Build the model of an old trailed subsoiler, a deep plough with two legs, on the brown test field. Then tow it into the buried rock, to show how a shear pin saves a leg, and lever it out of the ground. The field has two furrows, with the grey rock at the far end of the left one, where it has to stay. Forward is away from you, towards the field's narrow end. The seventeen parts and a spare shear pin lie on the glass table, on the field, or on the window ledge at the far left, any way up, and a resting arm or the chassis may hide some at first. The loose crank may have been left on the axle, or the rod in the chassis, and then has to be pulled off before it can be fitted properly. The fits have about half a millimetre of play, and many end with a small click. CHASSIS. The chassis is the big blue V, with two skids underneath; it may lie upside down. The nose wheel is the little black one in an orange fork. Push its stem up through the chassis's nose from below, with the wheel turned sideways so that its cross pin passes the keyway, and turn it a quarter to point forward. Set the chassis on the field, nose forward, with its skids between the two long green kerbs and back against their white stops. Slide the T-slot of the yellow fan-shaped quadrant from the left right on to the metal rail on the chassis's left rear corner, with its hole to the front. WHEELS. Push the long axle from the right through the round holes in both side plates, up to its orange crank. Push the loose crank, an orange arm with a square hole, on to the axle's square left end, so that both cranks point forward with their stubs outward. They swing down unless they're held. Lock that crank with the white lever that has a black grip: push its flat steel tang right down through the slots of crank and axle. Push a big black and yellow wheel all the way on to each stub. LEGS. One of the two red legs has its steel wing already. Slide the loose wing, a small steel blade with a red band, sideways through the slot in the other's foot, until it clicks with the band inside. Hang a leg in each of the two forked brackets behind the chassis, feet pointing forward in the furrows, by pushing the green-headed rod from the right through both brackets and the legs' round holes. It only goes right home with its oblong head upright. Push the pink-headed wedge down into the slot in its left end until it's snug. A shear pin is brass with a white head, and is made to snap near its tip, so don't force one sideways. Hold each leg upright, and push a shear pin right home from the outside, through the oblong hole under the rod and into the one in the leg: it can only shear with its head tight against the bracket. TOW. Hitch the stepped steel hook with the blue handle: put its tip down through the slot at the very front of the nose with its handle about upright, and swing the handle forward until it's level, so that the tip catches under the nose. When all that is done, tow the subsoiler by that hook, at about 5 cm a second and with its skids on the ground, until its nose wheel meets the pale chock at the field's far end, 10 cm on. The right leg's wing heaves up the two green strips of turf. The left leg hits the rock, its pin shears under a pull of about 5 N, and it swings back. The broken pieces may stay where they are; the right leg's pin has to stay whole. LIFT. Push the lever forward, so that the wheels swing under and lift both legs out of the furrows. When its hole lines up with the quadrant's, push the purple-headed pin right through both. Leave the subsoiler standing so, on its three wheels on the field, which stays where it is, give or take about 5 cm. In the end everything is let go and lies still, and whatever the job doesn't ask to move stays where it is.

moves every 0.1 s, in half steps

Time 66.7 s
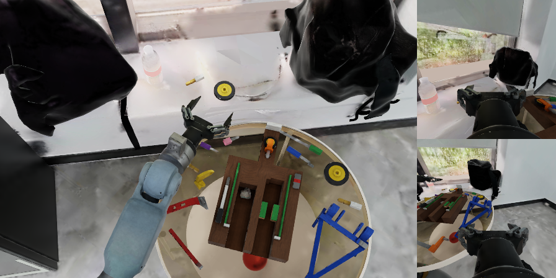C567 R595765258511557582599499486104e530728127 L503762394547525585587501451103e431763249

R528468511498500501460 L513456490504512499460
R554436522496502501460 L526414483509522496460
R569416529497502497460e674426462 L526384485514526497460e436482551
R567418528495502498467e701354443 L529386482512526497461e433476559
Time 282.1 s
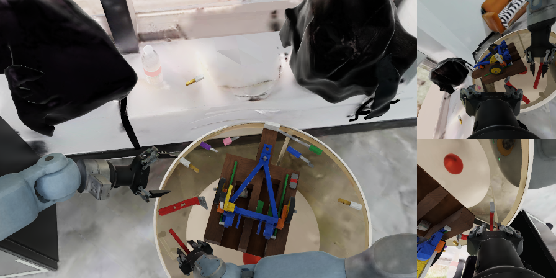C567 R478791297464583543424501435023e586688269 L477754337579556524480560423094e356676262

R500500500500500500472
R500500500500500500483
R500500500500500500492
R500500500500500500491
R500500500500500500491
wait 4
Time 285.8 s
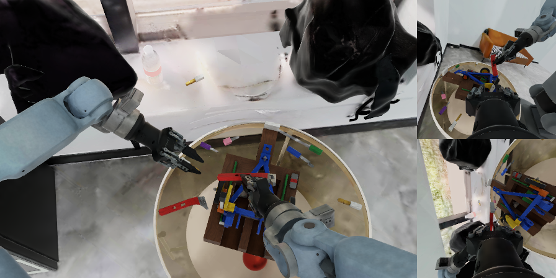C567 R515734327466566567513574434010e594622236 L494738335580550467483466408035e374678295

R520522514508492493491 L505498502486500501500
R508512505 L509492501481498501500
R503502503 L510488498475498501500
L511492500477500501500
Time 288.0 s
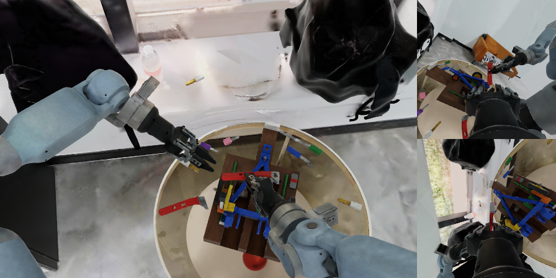C567 R517736328466565568517575436010e593623238 L502734334580538454484438423035e384678304

L512504491501502502500e507484506
L509506490
L512504491
L513506489
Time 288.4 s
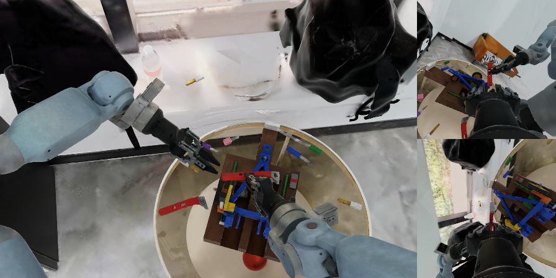C567 R517736328466565568517575436010e593623238 L504735333580539454484439422035e385676305

L513504489
L513506489
L515504490e508488505
L515504490e509486507
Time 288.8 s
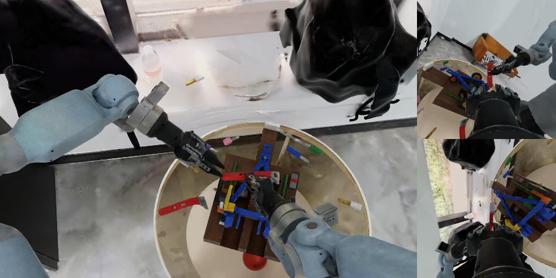C567 R517736328466565568517575436010e593623238 L506736331580539453484439423035e386676306

L513506489
L511506489
L509504490
L510504492
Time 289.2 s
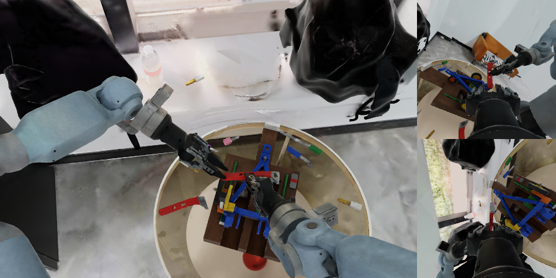C567 R517736328466565568517575436010e593623238 L508737330579539453485439422035e387675307

L512506491
L513506489
L513506489e506490504
L511504489e507488506
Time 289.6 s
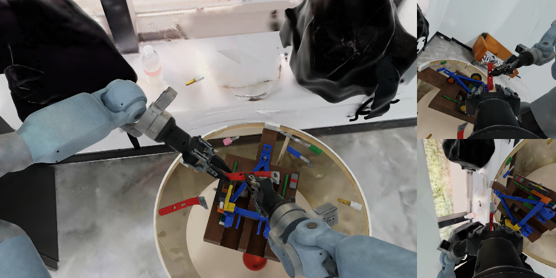C567 R517736328466565568517575436010e593623238 L511738329580539453484439423035e388675307

L505504492
L502502495
hold
hold
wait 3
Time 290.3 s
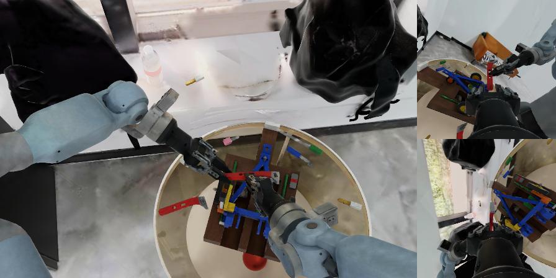C567 R517736328466565568517575436010e593623238 L511738328579539453484439423035e389674308

L500500500500500500466
L500500500500500500466
L500500500500500500477
L500500500500500500482
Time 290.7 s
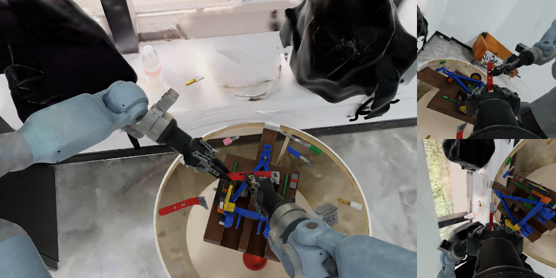C567 R517736328466565568517575436010e593623238 L511738328579539453484439423019e389674308

L500500500500500500482
L500500500500500500482
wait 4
R500500500500500500515
R500500500500502500515
R500500500500500500513
hold
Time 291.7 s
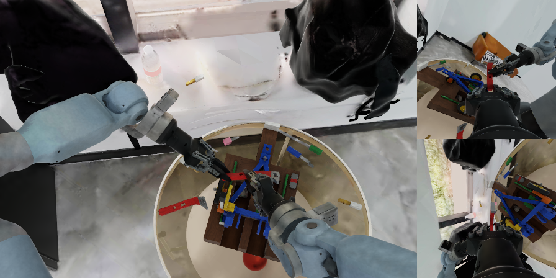C567 R517736329466565568517576437023e594622237 L511738328579539453484439423019e389674308

hold
hold
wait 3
R510482481 L482504514506496509490
R521462460 L464508529512494515490
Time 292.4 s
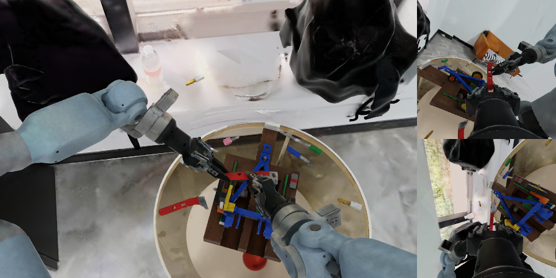C567 R519734326466565568516575436024e594621234 L509739329578543455488440421019e388673307

R519456456 L460502535513494512490
R528488474487504499500 L456504536512492515490
R541514488475510497500 L446508543514490520490
R532506505486508497500 L465502531511494513490
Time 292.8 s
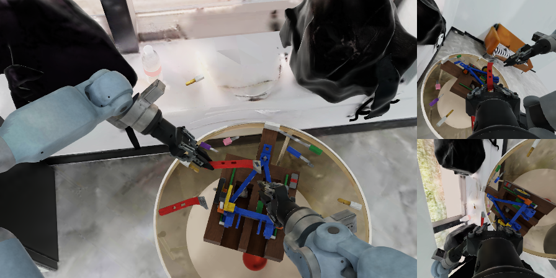C567 R525732321469572562515568428024e596618226 L500741337575556464499447415019e383669303

R527516515484506498500 L467502530511496511490
R535538518475510497500 L451510539514492518490e487474484
R528524521486508497500 L463502532511492513490e490474487
R525526520484508498500 L464502529511494513490
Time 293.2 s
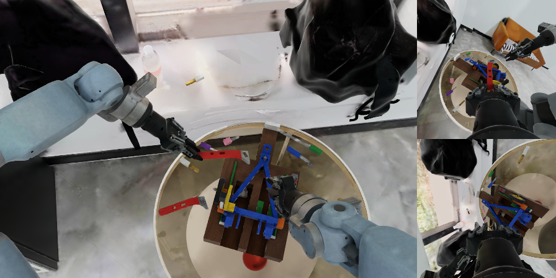C567 R531737323473581553512557419024e593617230 L492742343570566472507454411019e381666300

R533542517474512495500 L450510537514494518490
R525526520483508496500 L465502531511494511490
R526526522483508496500 L488496513
R534540521474512495500 L496500501e504480500
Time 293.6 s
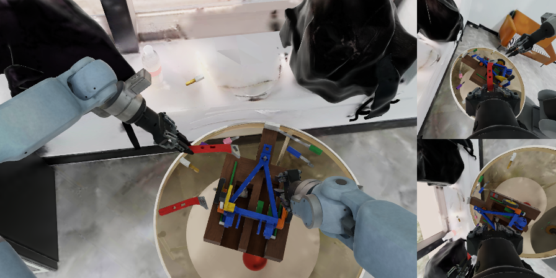C567 R537745326479589540507542410024e590619237 L487743348566571478513460409019e380664299

R523526519477544513500 Le507474502
R510504513483574528500
R499500503485580532500
R496500501485580534500
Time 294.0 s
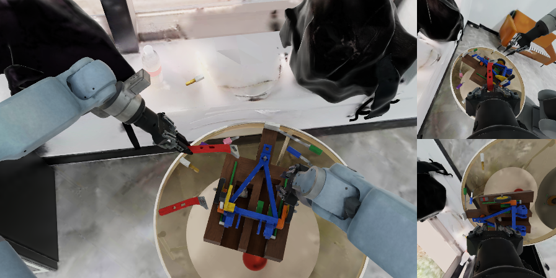C567 R539746328482591538453525416024e593624240 L487743348566572478513460409019e380661299

R496500500483580534500 Le510480503
R497500499483580533500e504506500 Le510476505
R496500501485580532500e493492503
R503500503484580530500
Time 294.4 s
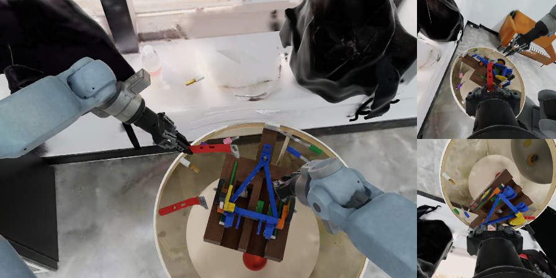C567 R538746329481591537409498459024e596627240 L487743348566572478513460409019e382658299

R502500499485578532500
R500500500485578532500 Le510480503
R517520506479552512500 Le512476504
R534542515474522495500
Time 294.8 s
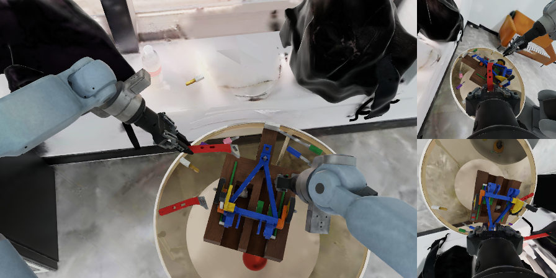C567 R540749330484593532402482505024e595628242 L487743348566572478513460409019e383655299

R544548526473514491500
R547546527473516491500
R530526521486510492500 Le510482503
R524522518489508494500 Le512478504
